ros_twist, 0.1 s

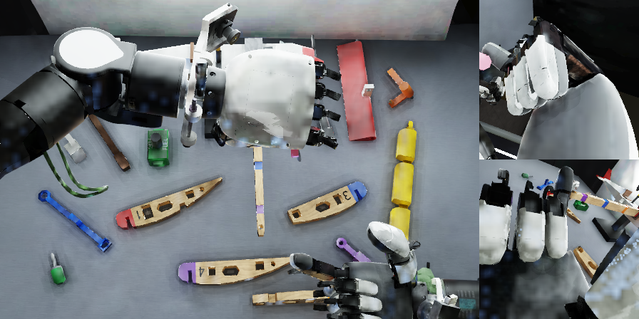R 335 -57 162, 63 53 57, 19 -81 55, 76, tips 36 123 71, 38 23 81, 25 72 4, 40 72 -9, 54 69 -26. L 465 -8 206, -21 -28 -94, -20 -93 32, 14, tips 31 -87 66, 31 -49 67, 17 -69 6, 31 -69 -8, 46 -70 -20. Camera 169 52 745, 44 0 -90, 0 -100 0

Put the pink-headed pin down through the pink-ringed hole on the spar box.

right_twist: {linear: {x: 0.089, y: -0.014, z: -0.023}, angular: {x: -0.86, y: -0.91, z: 0.14}}
right_gripper: {position: 0.093}
right_thumb: {thumb_x: -0.003, thumb_y: 0.015, thumb_z: -0.001}
right_index: {index_x: -0.004, index_y: -0.016, index_z: 0.001}
right_middle: {middle_x: 0.000, middle_y: 0.000, middle_z: 0.000}
right_ring: {ring_x: 0.000, ring_y: 0.000, ring_z: 0.000}
right_little: {little_x: 0.000, little_y: 0.000, little_z: 0.000}
left_twist: {linear: {x: 0.265, y: 0.064, z: -0.028}, angular: {x: 0.56, y: -0.16, z: 0.91}}
left_gripper: {position: 0.000}
left_thumb: {thumb_x: 0.000, thumb_y: 0.000, thumb_z: 0.000}
left_index: {index_x: 0.000, index_y: 0.000, index_z: 0.000}
left_middle: {middle_x: 0.000, middle_y: 0.000, middle_z: 0.000}
left_ring: {ring_x: 0.000, ring_y: 0.000, ring_z: 0.000}
left_little: {little_x: 0.000, little_y: 0.000, little_z: 0.000}
